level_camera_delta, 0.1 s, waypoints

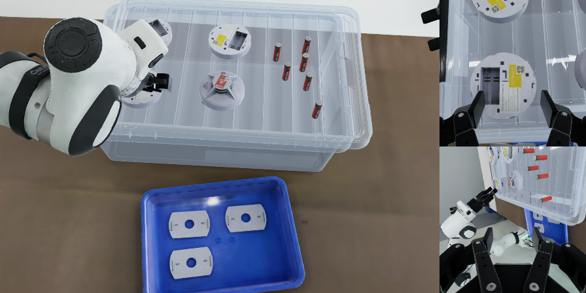R 336 494 496, -86 51 3, 50 85 -13, 60. L -163 665 524, 4 87 50, 99 2 -12, 73. Camera 910, -1 87 50, 100 1 0

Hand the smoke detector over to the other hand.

R500500500500500500499 L510523517499500498499
